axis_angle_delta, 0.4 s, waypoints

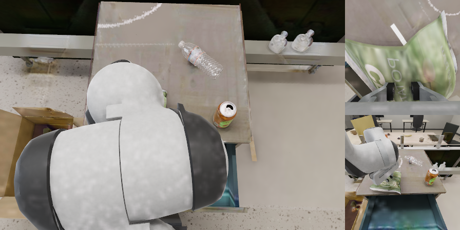R 425 72 59, -9 -11 -99, 81 -59 -1, 27. Camera 146 -36 901, 31 0 -95, 1 -100 0

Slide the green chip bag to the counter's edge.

position: -4.6 -1.8 1.3; rotation: -0.61 0.58 -0.53 8.4; gripper: 3.6
